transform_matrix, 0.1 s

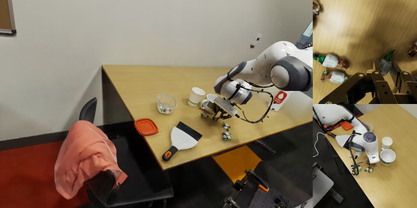R 508 -425 23, 10 -9 -99, 99 4 10, 22. Camera 295 649 666, 43 -70 -56, -70 -66 28
matrix: -0.032 0.994 0.103 0.508 0.995 0.042 -0.092 -0.425 -0.096 0.100 -0.990 0.023; gripper: 0.022

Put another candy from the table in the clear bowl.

matrix: -0.034 0.994 0.102 0.506 0.995 0.043 -0.092 -0.423 -0.096 0.098 -0.990 0.041; gripper: 0.000
